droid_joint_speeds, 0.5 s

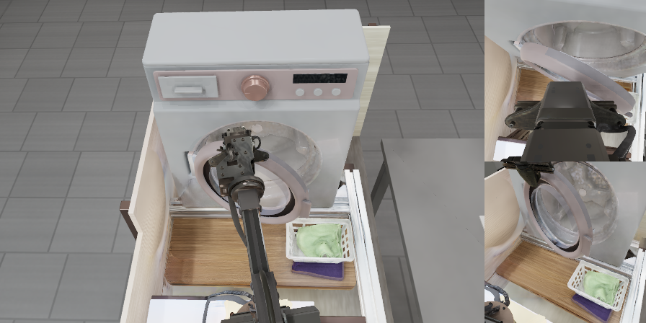R joints 10 -30 30 0 60 1, 246 41 329, 47 6 -88, 13 -99 1, 0. Camera -201 -1 927, 60 5 -80, 3 -100 -4

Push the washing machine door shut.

[-0.15, 0.07, 0.06, 0.03, -0.43, -0.03, 1.00]
